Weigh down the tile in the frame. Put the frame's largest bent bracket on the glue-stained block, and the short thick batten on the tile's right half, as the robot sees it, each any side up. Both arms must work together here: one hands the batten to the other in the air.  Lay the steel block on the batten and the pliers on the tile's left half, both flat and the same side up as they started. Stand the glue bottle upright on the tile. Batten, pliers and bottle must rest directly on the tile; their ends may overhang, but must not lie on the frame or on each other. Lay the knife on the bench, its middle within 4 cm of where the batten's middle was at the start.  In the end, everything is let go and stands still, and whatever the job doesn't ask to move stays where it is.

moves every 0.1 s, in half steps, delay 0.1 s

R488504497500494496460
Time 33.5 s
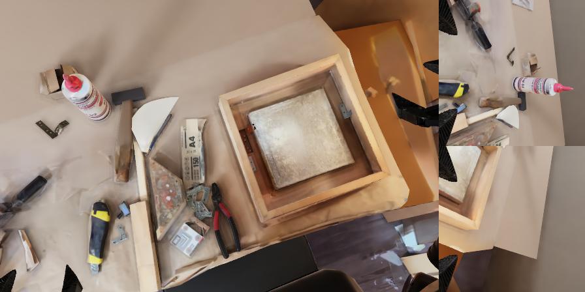C577 R589690333443556560574504567095e596682224 L418694243493561579600500509095e472652125

R477508492498490490460
R451516482495476478460e559480487
R430522475494466469460e583468491
R414532466491456461471
R405536462488452458481
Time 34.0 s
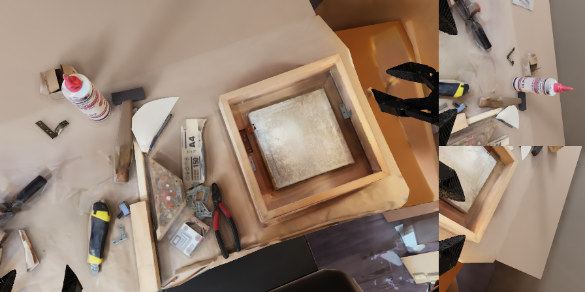C577 R578693330444567548561494579044e606678225 L418694243493561579600500509095e472652125

R403534463491452457491
R401530467493450457500
R401528467491450457500e558430626
R404526470494450456500e535422652
R409524473494450454500
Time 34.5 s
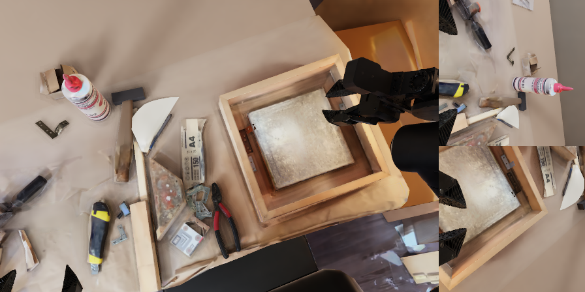C577 R553703320459589519520488597030e619666245 L418694243493561579600500509095e472652125

R407522478494452456500
R409516483496454461500
R413512490498456464500e409452621
R426508493499466473500e418456595
R444502497499474478500
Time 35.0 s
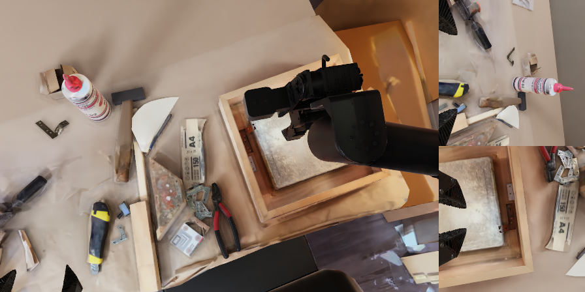C577 R533710312489599501478496597030e607654276 L418694243493561579600500509095e472652125

R460500497500482485500
R469502497500486489500
R485500500500494496500
R493498501
hold
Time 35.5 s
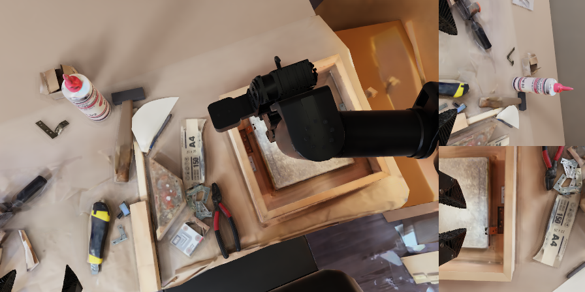C577 R525711312500600500466500594030e596650286 L418694243493561579600500509095e472652125

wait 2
R492510503
R486522507
R470548513
R460570517e455514504
R468582508e463516499
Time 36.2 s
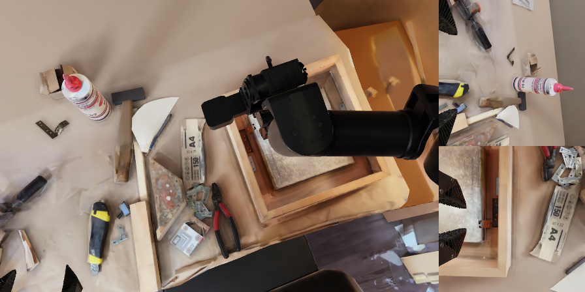C577 R521718315499600501466499594030e593652285 L418694243493561579600500509095e472652125

R483578508
R494572499
R500564491
R501542494
R501528494
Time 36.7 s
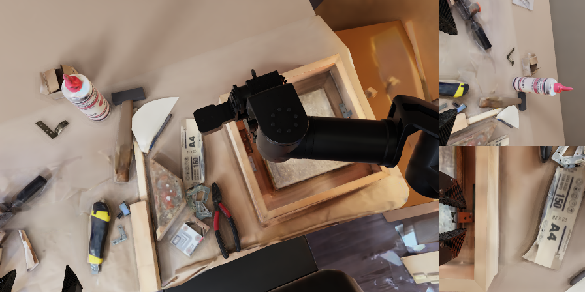C577 R518734316500600501466499594030e588657283 L418694243493561579600500509095e472652125

R499512497500502500469
R499506497498502499469
R498502499500500500479
R501502498500500500485
R501502498500500500485
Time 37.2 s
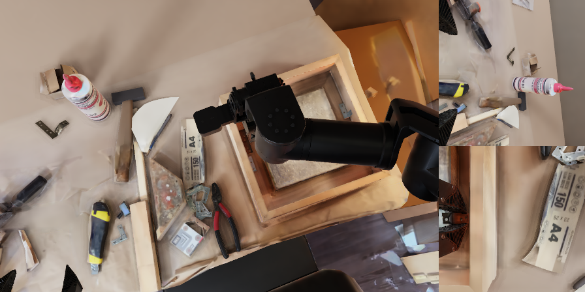C577 R517737316500600500467500594015e587658282 L418694243493561579600500509095e472652125

R503502499500500500485
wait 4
R504484500
R506468501
R501432507 Le479474484
R499406508 Le472466479
R488410508 L499506493
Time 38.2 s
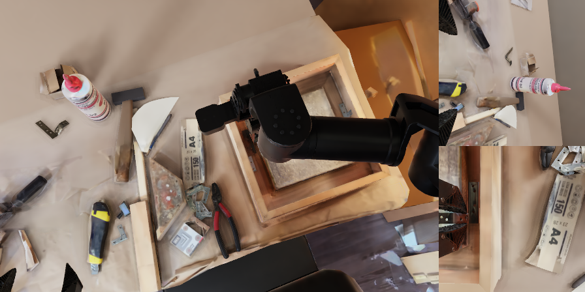C577 R519729314501600499467502594015e588656284 L418694243493560580600499509095e470650124

R481426503503500503490e497454531
R457458479500502511490e482476520 L512508497498498499475e481458478
R434478466500502515490 L527518494496498498475e481442470
R406496436496502518490 L563546478489498500479
R385502420494504524490 L590562470487496499490
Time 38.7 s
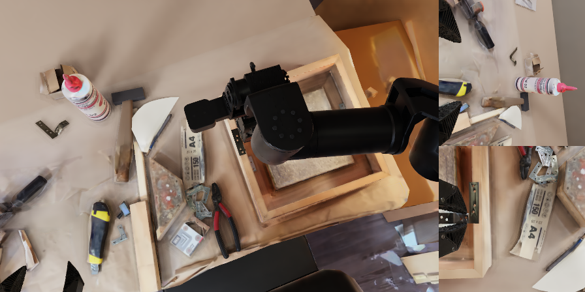C577 R510718310493600499470499595015e585651287 L420697242490562578599502511076e468642120

R375506412491504525490 L617576464485494493500e508418473
R375506412491506525490 L625582461483494494500e480422476
R382506417492506523490 L627582460484496493500
R386506416492506523490 L624576463486496492500
R406506430493504521490 L600564468487494494500e468492499
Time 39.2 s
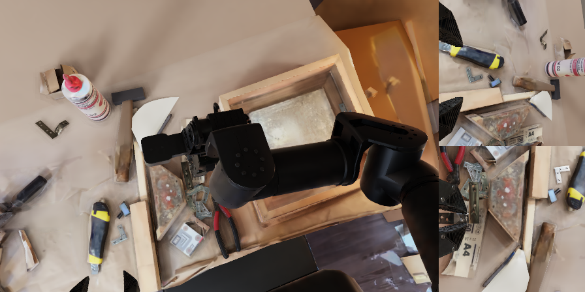C577 R481720290474596495475499597015e569663279 L444715234485571568599505516070e470630115

R423506437493502516490 L584552474490496493500e461502500
R451526463496504509490 L558534482494498495500
R468544475497502507490e485538441 L537522486495498496500
R488552488e498534446 L517510490
R496552489 L506504492e471496500
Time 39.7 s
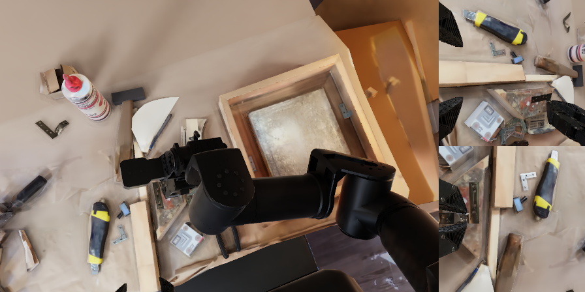C577 R468725281464593493477498597015e561672267 L459725230485576563598504518070e467631116

R499536497 L501502494e469496501
R497524497 L502502495
R496510498 L501502494
L501502494
L501502494
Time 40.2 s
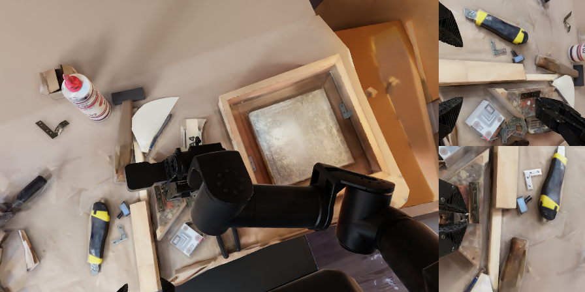C577 R467734280463593492478499598015e562676260 L459725229486576563598504518070e464631116

L500502496
hold
hold
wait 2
R499500497498500499519 L500508504501500494500
R499500497498500499519 L499518508502500486500
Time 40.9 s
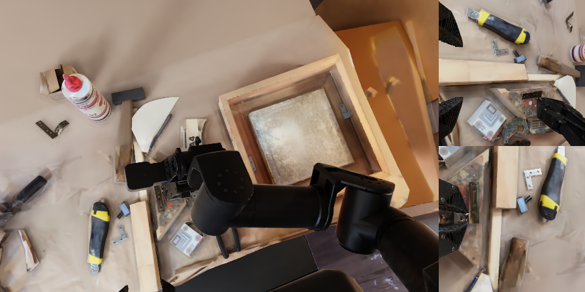C577 R467734280463593492478500598016e562676260 L460726229487577563598502518070e463631116

R500500500500500500516 L492538518504498476500
R498498504500500500507 L486556527507498470500
R505482502 L479558528505498485500e479558522
R509468504 L480554524e479552522
R521444512504498500539 L496536520
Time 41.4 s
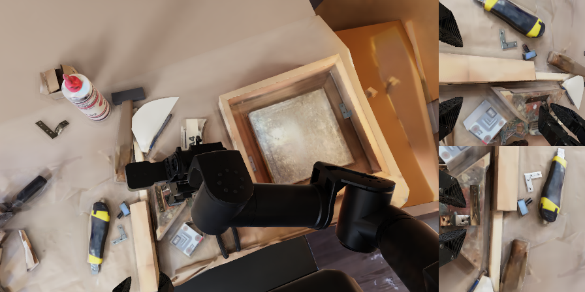C577 R468732279464593490478501598033e563675262 L458737233500576565597484519070e461640119

R534426517504494500539 L501524513
R552426536506478496530 L500510509502500501460
R570436553508466492512 L502502505500500500460
R589438570511456490500 L503498503501500498460
R598434574512450488500 L502498505501500498460
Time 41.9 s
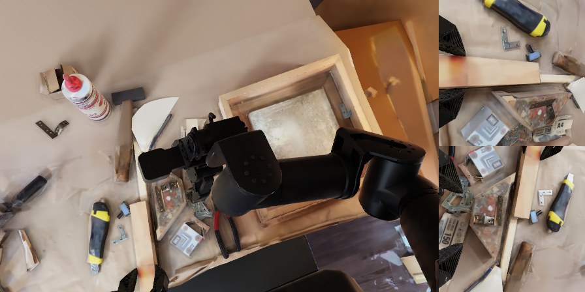C577 R481717284470594486459501591071e573666276 L458742234500576565597484519046e460644121

R594438575511456490500 L500498504502500501460
R584442568510462491500 L498498504502500501460
R564454553510470493500e556430536 Le491500500
R551462543507478494500e544432533 Le488498501
R536472532507484494500
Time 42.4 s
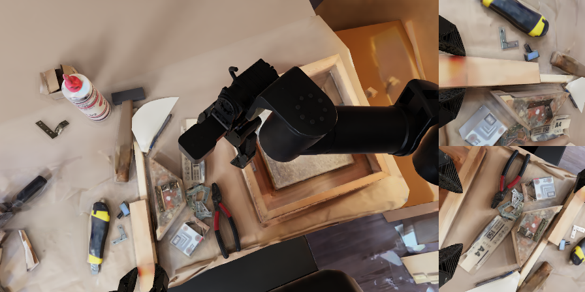C577 R501704297483597483429500570071e590651287 L458741235500576565597484519046e459644121

R523482523505490498500
R509492509
R504496506e505482509
Re501484507
R503496503
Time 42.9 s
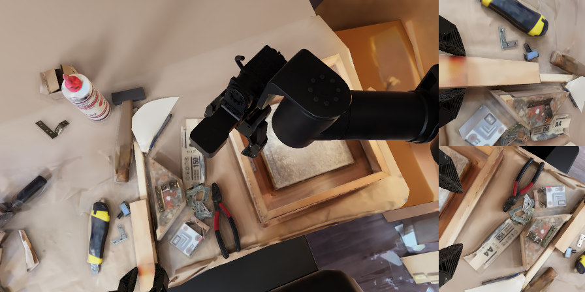C577 R505702300486598484425500566071e594644289 L458741235500576565597484519046e459644121

hold
hold
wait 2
L501486498
L500472500
L499440502
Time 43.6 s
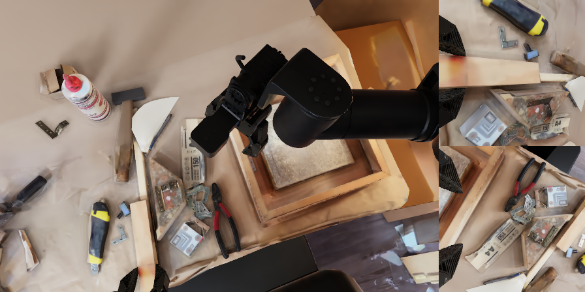C577 R505701301486598484425500566071e594644290 L458740235500576565597483519046e458643121

L497414501
L504414515501508503490
L512428527500514504490
L529446557503528508490
L540460581507540510490
